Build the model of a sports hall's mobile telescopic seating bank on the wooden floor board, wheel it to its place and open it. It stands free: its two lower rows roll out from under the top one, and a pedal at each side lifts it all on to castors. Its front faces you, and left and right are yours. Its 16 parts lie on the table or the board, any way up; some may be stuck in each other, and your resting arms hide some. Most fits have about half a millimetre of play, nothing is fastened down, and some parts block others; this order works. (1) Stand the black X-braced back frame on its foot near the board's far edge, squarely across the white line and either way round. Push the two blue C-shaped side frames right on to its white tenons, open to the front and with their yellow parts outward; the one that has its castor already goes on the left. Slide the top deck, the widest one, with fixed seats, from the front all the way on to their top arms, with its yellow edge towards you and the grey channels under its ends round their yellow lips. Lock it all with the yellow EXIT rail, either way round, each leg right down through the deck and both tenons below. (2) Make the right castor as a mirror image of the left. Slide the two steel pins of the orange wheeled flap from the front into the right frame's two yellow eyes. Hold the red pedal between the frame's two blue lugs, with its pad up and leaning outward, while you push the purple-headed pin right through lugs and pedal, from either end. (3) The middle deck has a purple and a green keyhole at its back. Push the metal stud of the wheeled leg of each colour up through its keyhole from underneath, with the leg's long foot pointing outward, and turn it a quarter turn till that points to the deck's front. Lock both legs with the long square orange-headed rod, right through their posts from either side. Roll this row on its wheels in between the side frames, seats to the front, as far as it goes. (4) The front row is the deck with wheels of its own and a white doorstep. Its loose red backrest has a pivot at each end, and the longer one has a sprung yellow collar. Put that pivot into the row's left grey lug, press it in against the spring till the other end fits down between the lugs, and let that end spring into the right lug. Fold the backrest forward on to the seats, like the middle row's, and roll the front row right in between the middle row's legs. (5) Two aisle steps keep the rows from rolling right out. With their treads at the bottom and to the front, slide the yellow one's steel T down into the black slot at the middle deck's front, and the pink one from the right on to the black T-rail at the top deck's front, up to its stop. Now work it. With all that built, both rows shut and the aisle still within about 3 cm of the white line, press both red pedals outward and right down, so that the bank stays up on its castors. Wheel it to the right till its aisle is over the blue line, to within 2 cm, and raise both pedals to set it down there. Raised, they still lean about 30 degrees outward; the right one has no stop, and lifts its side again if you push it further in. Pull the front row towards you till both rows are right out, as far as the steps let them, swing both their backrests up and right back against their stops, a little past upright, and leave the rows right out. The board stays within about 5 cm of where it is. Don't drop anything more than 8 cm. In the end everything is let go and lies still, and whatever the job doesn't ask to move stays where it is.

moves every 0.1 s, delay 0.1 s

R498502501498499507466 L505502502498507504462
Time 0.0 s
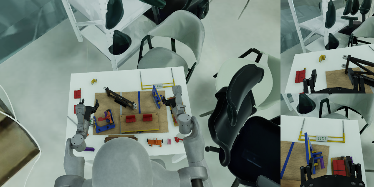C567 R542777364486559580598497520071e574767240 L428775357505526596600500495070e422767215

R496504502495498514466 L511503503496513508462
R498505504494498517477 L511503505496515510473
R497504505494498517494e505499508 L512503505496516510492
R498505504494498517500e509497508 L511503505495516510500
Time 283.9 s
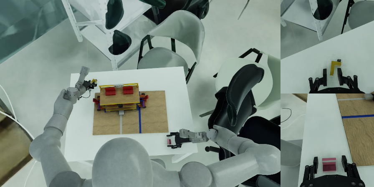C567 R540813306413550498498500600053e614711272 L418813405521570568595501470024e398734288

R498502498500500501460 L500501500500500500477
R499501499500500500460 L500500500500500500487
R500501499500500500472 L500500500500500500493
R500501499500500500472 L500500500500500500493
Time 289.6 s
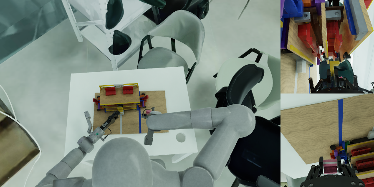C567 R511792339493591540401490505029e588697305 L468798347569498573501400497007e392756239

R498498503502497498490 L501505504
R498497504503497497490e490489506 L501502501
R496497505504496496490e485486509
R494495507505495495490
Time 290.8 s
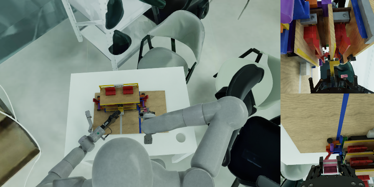C567 R508790343497587549400500494029e580691310 L469800348569498573501400497007e394757241

hold
L500501502500498499494
L500503503500497499494
L500502502
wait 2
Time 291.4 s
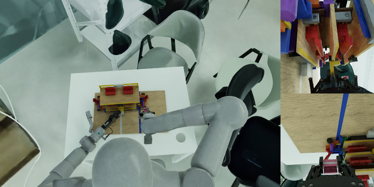C567 R508789343497587549400500494029e579691310 L469800349567497574500400497007e395758241

hold
L498503501501499501494
L499506502
L499505501
L500505501
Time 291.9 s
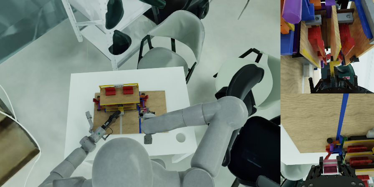C567 R508789343497587549400500494029e579691310 L469802349567497575500400496007e396759241

L499507501
L499506501
L500503500
L500500500
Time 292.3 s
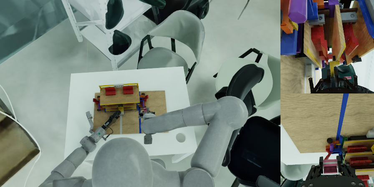C567 R508789343497587549400500494029e579691310 L469803349567497574500400496007e396759242

L500500500
L500495499
L499495500
L499497500
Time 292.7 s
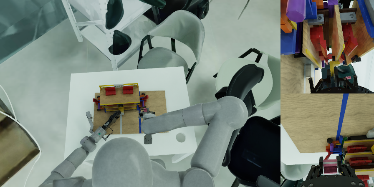C567 R508789343497587549400500494029e579691310 L469802349567497575500400496007e396759241

hold
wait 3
L499503500
L500505500
L500504500
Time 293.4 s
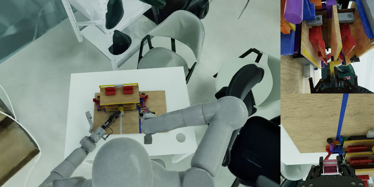C567 R508789343497587549400500494029e579691310 L468802349566497575501400496007e396759241

L500502500
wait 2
L500498501
L500496501501500500494
L500499501
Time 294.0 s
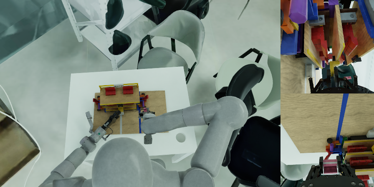C567 R508789343497587549400500494029e579691310 L468802349567497575501400496007e396759242

L499504501
L500504501
L500502501
L500503500
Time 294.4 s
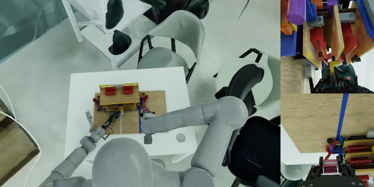C567 R508789343497587549400500494029e579691310 L468802350567496574501400495007e396759242

L500503500
L500503500
L500503500
L500503500
L499503499
L499503499
L500500499
L500497499
L500494499499499500494
L499491500
L500494500
L500498500
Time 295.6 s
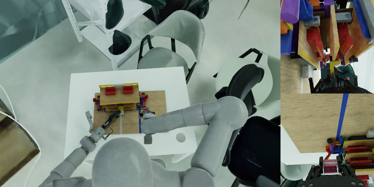C567 R508789343497587549400500494029e579691310 L468800349566497575501400496007e395759241

hold
hold
L500502500
L500505500499500500494
L500507500
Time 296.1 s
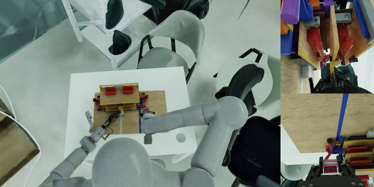C567 R508789343497587549400500494029e579691310 L468801349566497575501400496007e396759241

L501507500
L500505500
hold
hold
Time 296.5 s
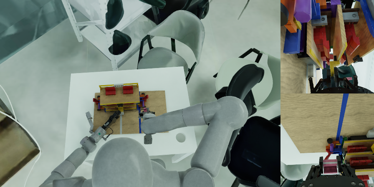C567 R508789343497587549400500494029e579691310 L468803349566498575501400497007e396759241

hold
R486502503
R471503506 L500499500
R464504506 L500498500
R463504505 L500498500500500500518
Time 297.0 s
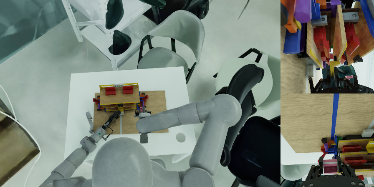C567 R499790344497587549400500494029e571692314 L468803349566498575501400497007e396759241

R463504506e460498512 L499499500500500500518
R464504506e460496510 L499500500500500500515
R465501513 L491500491
R466502516 L482500482
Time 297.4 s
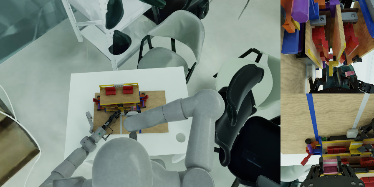C567 R485791347497587549400500494029e558693317 L468803348566497575500400496024e395758241

R476502511 L484502484
R490501503 L480495494500503501514
R498501500e494493500 L473486500501506500514
Re495491500 L469484503502506501510
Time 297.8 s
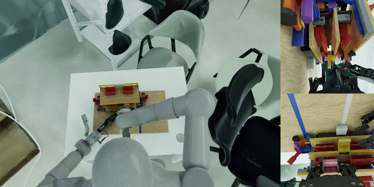C567 R479792349496588548400499494029e551694318 L459800344569497572500400496036e390754239

R500498503 L470485504502507502500
R501499502 L469483505502508502500
L467482507503507502500
L468483507503507501500e492490509
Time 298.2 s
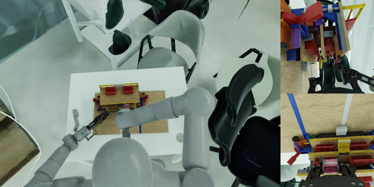C567 R479792349497587549400500493029e550692318 L447794345577496564501400493038e384748242

L469484507502507501500e494491510
L471485508502506501500
L480489506501504501500
Re497495500 L489495511498501501500
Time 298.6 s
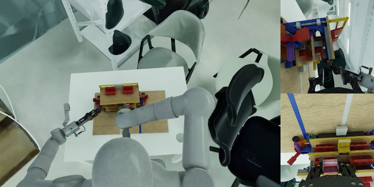C567 R479792349497587549400500493029e550692318 L438788347582495557501400491038e382745246

Re497494500 L495499514496501500500
L497499515496501500500
L498499512497500500500
L498499510497500500500
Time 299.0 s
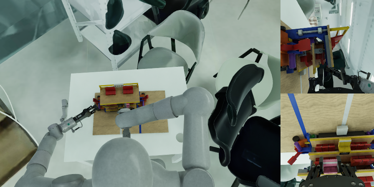C567 R479792350497587549400500494029e549691318 L435787352583498556501400496038e382745250

L499500508
L499500508498500500500
L500501507497501500500
L499500507
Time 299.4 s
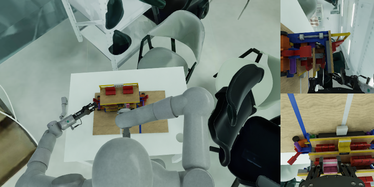C567 R479792350497587549400500493029e549691318 L434787355583500556500400499038e383745252

L499499505499500500500
hold
hold
hold
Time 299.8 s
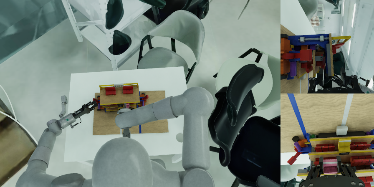C567 R479792350497587549400500493029e549691318 L434787357583500556500400500038e383745254

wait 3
R499500501 L506501504
R498500502499500500490 L510502507
R498500502 L511500508
R498500501 L507501506
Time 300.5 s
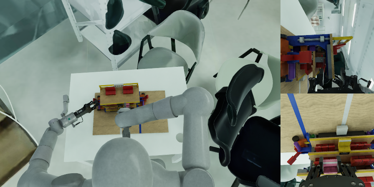C567 R479792350497587549400500494029e549691318 L436787358583500556500400501038e384746255

L506501505
L506501504
L505500504
L506500504
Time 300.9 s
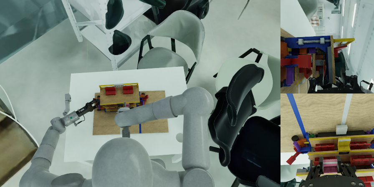C567 R479792350497587548400500494029e549691318 L439788360583500556500400501038e386747256

L507500504
L506500504
L503500502500500499462
L501500501500500499462
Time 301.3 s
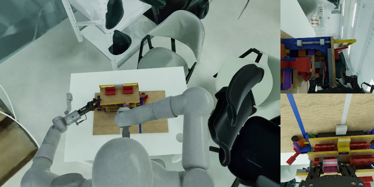C567 R479792350497588548400500494029e549691318 L441788361583500556500400500026e386748257

L500501500500500500474
L501500500500500500487
L501500500500500500486
L500500500500500500486
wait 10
R497499500
R494499500
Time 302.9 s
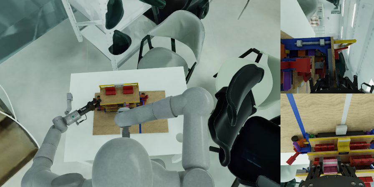C567 R478792350497588548400500493029e549691318 L441788361583500556500400501015e387748257

R495500500
R496500500
R495500500
R495500500
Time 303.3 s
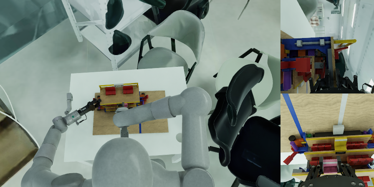C567 R476792350496587548400500493029e547691318 L441788361583500556500400501015e387748257

R494500500
R494500499
R495500500
R495500500
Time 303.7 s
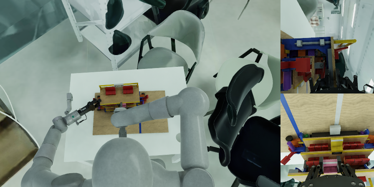C567 R474792350496587548400500493029e545692318 L441788361583500556500400501015e387748257

R494500500
R495500500
R495500500
R494500499
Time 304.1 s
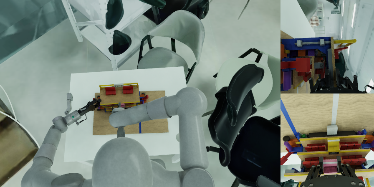C567 R472792350496587548400500493030e543692318 L441788361583500556500400501015e387748257

R495500500
R495500500
R495500500
R496500500
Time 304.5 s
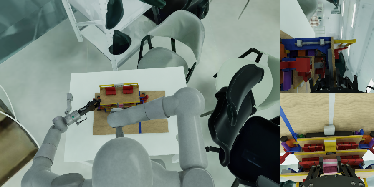C567 R469792350496587548400500493030e541693318 L441788361583500556500400501015e387748257

hold
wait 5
R501500500
R501500500500500500518
R500500500500500500518
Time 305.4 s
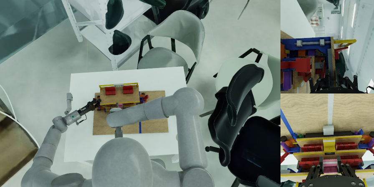C567 R469792350497588548400500494030e540693318 L441788361583500556500400501015e387748257

R500500500500500500516
R501501500
hold
hold
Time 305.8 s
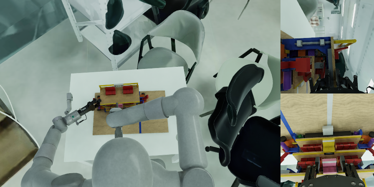C567 R469792350497588548400500493046e541692318 L441788361583500556500400501015e387748257

hold
R502487494
R503474487500502500500
R508470496497508504460
R514475506494514506460
R518478513493517507465
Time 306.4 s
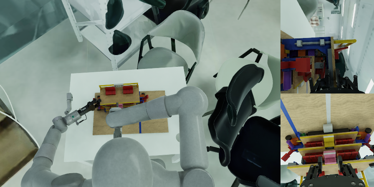C567 R471784346497589545400497500025e544689317 L441788361583500556500400501015e387748257

R516480513493517508485e520487497
R517481514493518507500e518485496
R518479516494517507500
R517480515493517507500
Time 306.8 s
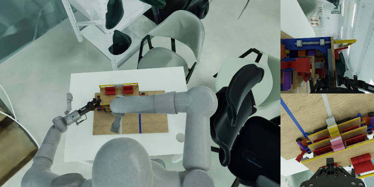C567 R477776351497594534405488527000e553685317 L441788361583500556500400501015e387748257

R518481514493518507500
R517481513493518507500e516487494
R518481513493517507500e515484493
R518478517495517507500
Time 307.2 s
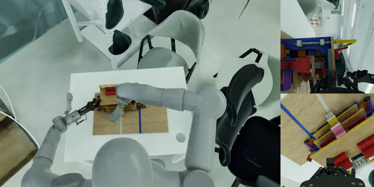C567 R482770354495597524414484549000e559683315 L441788361583500556500400501015e387748257

R518480515494517507500
R517481512492517507500
R517482512492517508500e512490494
R517485513493518508500e511489494
